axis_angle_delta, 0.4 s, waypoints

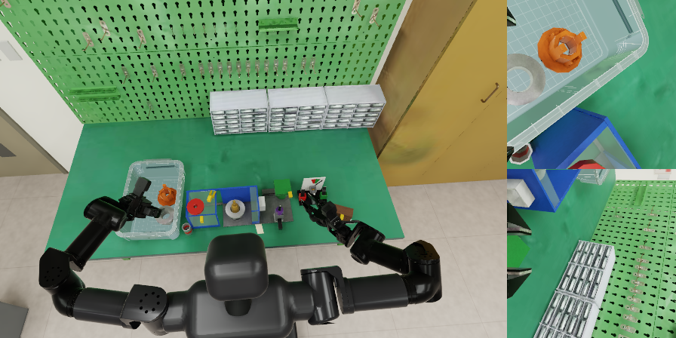R 423 -299 294, 84 48 -25, 53 -83 18, 34. L 493 373 211, 45 -32 -83, -58 -81 -1, 106. Camera -109 -39 1425, 53 -3 -85, -8 -100 -1

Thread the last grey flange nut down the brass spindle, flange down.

right position: 0.0 0.0 0.0; gripper: 3.4
left position: -0.6 2.0 -11.6; rotation: 0.45 0.89 0.07 0.9; gripper: 10.6
